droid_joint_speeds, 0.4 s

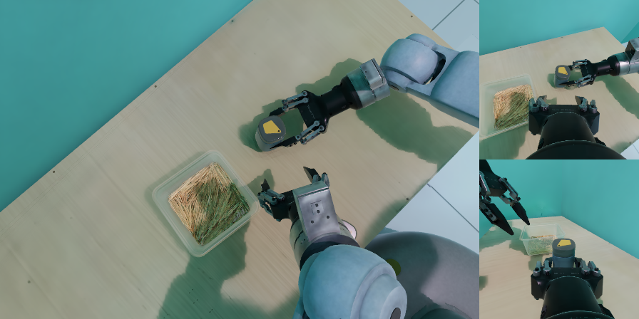R joints -43 62 10 56 14 15 -56, 521 -142 64, 42 83 -37, 89 -45 0, 55. L joints 18 -65 43 -103 -91 41 -56, 442 -83 143, 42 -34 -84, -54 -84 7, 73. Camera 449 38 756, 12 -14 -98, -76 -65 0

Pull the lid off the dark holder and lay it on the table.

[0.24, 0.11, -0.14, -0.29, -0.06, 0.14, -0.24, 0.71, -0.25, -0.27, 0.09, 0.29, -0.49, -0.15, -0.45, 0.29]
